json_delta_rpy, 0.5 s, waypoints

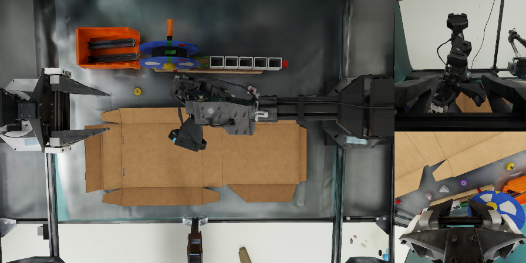R 63 -20 102, 30 -2 -95, 32 94 8, 44. L -4 177 328, -2 -100 1, -100 2 0, 54. Camera -22 5 864, -3 -1 -100, 0 -100 1

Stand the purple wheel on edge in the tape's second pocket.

{"right": {"position": {"x": -10.3, "y": 16.1, "z": -30.6}, "rotation": {"roll": -4.2, "pitch": -2.7, "yaw": 12.5}, "grip": 0.84}, "left": {"position": {"x": 0.0, "y": -0.2, "z": 0.1}}}
